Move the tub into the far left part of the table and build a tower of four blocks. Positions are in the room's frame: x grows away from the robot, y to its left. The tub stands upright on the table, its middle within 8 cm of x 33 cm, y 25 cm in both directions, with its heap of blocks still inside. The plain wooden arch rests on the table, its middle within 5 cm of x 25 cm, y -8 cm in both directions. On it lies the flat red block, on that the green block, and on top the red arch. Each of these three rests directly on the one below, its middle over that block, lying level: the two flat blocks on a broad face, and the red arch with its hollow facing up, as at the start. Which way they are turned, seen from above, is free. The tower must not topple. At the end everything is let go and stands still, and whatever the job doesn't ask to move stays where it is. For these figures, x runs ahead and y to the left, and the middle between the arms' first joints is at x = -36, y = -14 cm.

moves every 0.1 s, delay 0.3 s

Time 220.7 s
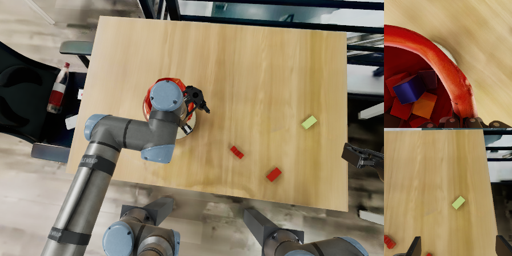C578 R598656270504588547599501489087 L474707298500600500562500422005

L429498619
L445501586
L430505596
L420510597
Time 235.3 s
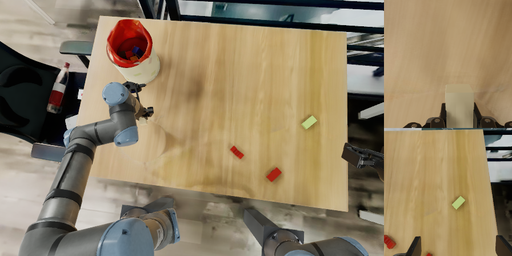C578 R598656270504588547599501489087 L428743310500600500599500517031

hold
L507501506500501500490
L527500523500504500490
L559499546500508500490
L598501566500513500490
L588501557500511500490
L619505561500514500490
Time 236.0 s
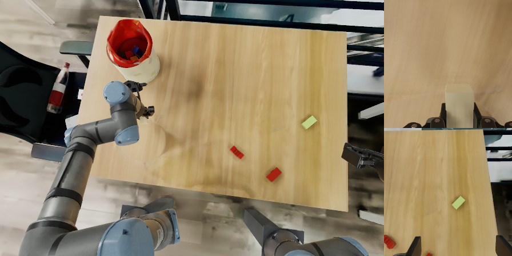C578 R598656270504588547599501489087 L430743312500600500599500515031

L593506543500510500490
L621510542500513500490
L640515536500514500490
L616513526500511500490
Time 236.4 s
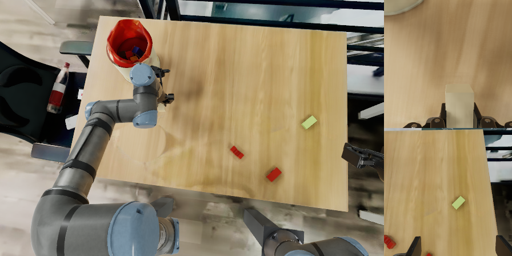C578 R598656270504588547599501489087 L451743326500600500600500506031

L619515518500511500490
L597514510499509500490
L569511505499506500490
L545507502499504500490
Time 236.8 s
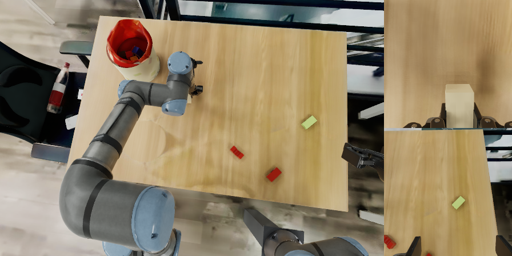C578 R598656270504588547599501489087 L484745337500600500600500494031

L524505500
L512503500
L505502500
L503502500
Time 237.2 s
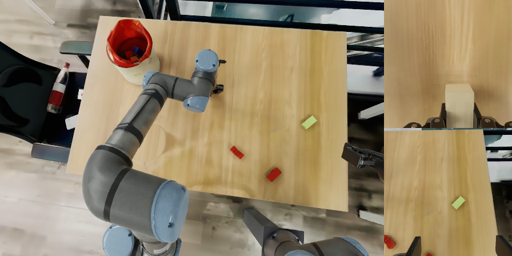C578 R598656270504588547599501489087 L499747338500600500599500489031

L501501500
hold
hold
hold
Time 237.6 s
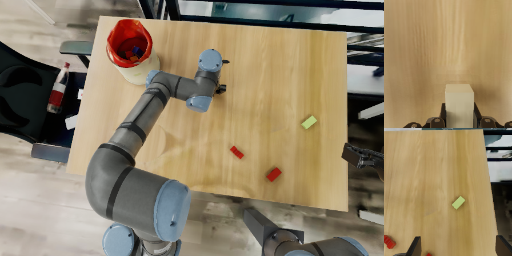C578 R598656270504588547599501489087 L501748338500600500599500489031

L500507499
L500513499
L500517499
L500518499
L500516499
L500513499
L500510499500500500530
L500507499500500500530
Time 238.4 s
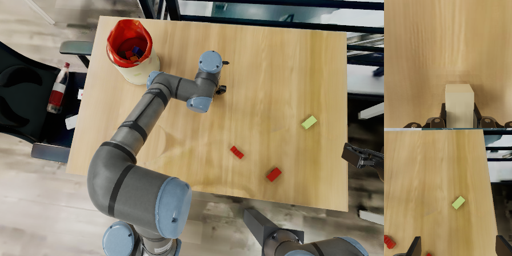C578 R598656270504588547599501489087 L501751338500600500599500489031

L500505499500500500530
L500503499500500500530
L500496499500500500521
L500490499500500500506
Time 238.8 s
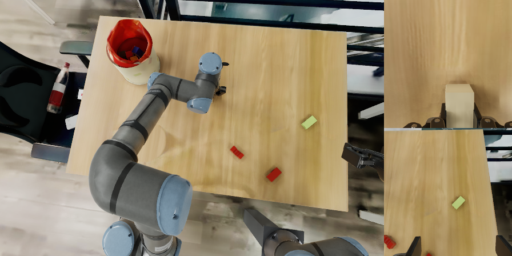C578 R598656270504588547599501489087 L501753338500600500599500489035

L500483499
L500477499
L500474501
L500473501
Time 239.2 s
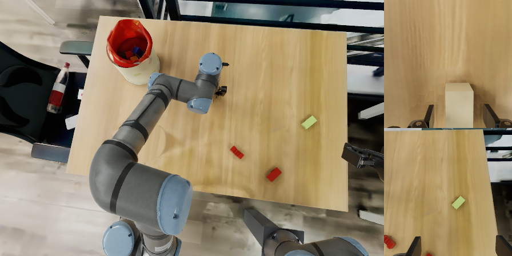C578 R598656270504588547599501489087 L501753338500600500599500489061

L500472501
L500474501
L500480501
L500486501
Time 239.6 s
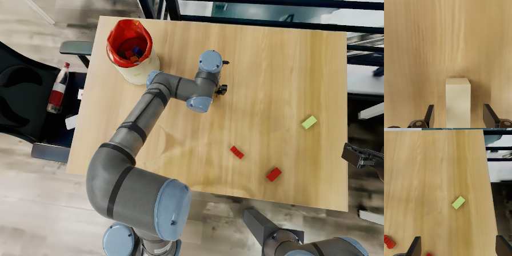C578 R598656270504588547599501489087 L501747338500600500599500489061

L500491501
L500494501
L500496501
L500498501
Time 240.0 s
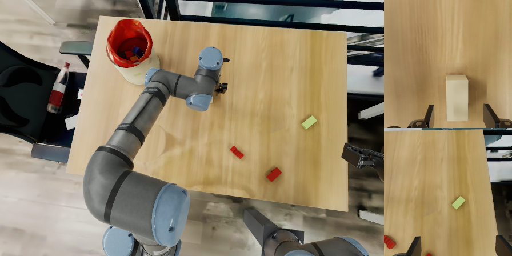C578 R598656270504588547599501489087 L501743338500600500599500489061

hold
hold
hold
hold
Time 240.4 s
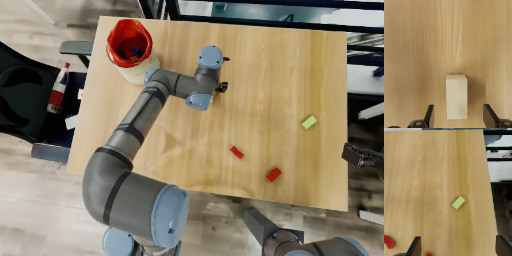C578 R598656270504588547599501489087 L501742338500600500599500489061

L490495499500498500500
L463478497500494500500
L424455490500487500500
L384433477500479500500
L398442477500482500500
L379433461499477500500
L410451466499482500500
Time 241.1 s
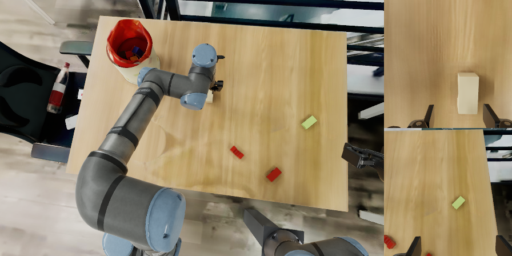C578 R598656270504588547599501489087 L493737338500600500600500493061

L395445449499478500500
L388444432500475500500
L410456441500479500500
L412459431500478500500
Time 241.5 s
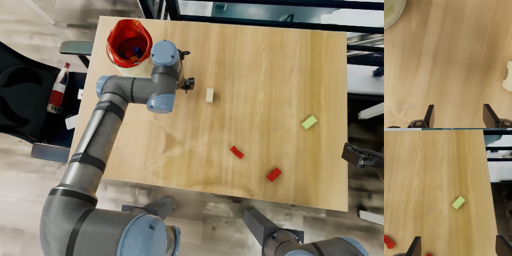C578 R598656270504588547599501489087 L467722331500600500599500511061

L426467432500479500500
L441475440499482500500
L459484455499487500500
L476492471499492500500
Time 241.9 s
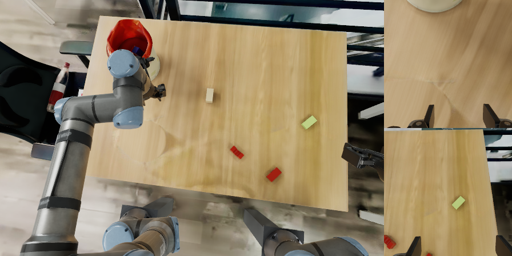C578 R598656270504588547599501489087 L443710316500600500596500529061

L488497484499496500500
L494499491
L497500495
L499501497
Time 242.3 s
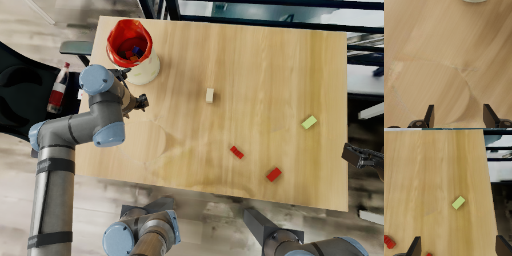C578 R598656270504588547599501489087 L432704305500600500592500540061

L499501498
L500501498
L500501499
L500501499
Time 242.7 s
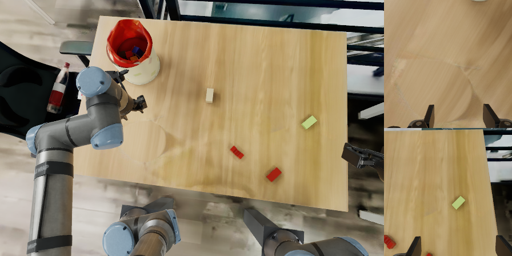C578 R598656270504588547599501489087 L431704303500600500591500541061

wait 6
R498504501499501501500
R492516504498503503500
R484535508495506505500
R473557511492510508500
R464580511489514511500
R456600508486519513500
R450617501483523514500
R460594498486519510500
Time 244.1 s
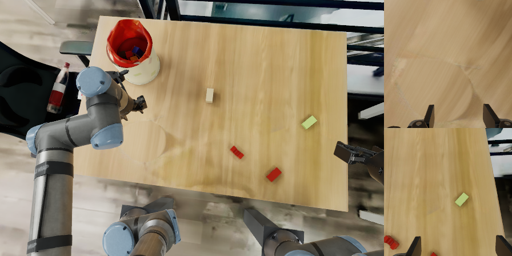C578 R594665272502590543598505484087 L431704303500600499591500541061

R459601489484521510500
R460607480483523508500
R460617469481526508500
R469594473485521506500
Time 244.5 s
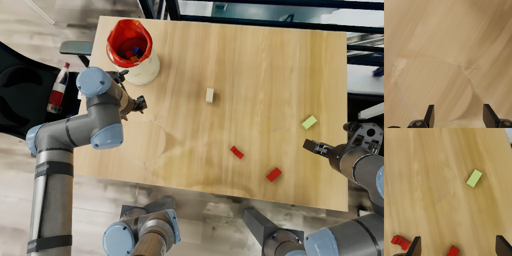C578 R583690273499595531593512466087 L431704303500600499591500541061

R473594465485522504500
R477591459485522502500
R481590453484523501500
R485584451485522500500
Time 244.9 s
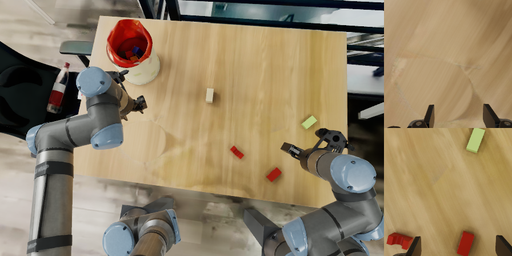C578 R575712267498598519585512449087 L431704303500600499591500541061

R490571455487519499500
R494553464490515499500
R497534476494510499500
R498520486496506499500
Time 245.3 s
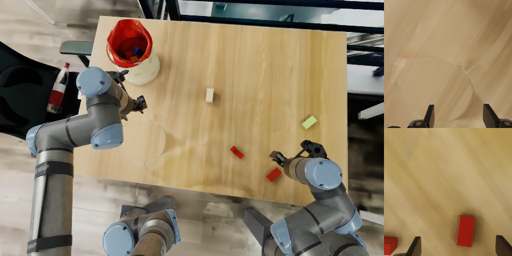C578 R570736256499600505573504432087 L431704303500600499591500541061

R499510493498503500500
R499505496
R499502498
hold
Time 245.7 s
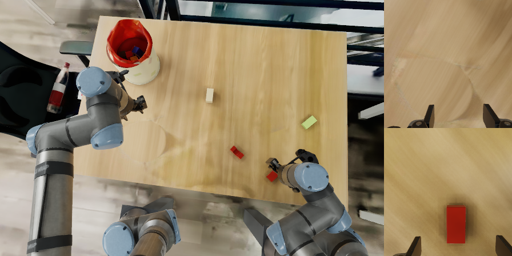C578 R569743250500600500567500426087 L431704303500600499591500541061

hold
hold
R500507500500500500469
R500513500500500500469
R500518500500500500469
